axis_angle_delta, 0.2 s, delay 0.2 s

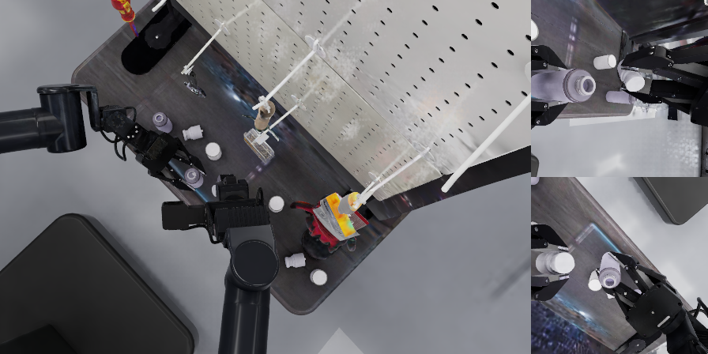R 518 -62 163, 11 38 -92, 63 69 36, 27. L 488 7 95, 17 -85 -50, -98 -20 0, 32. Camera 485 -192 1401, 9 8 -99, 73 -69 1

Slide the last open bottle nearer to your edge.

right position: 1.2 -0.5 -3.2; rotation: -0.60 -0.59 0.55 18.3; gripper: 0.0
left rotation: 0.28 0.80 0.53 0.1; gripper: 0.0
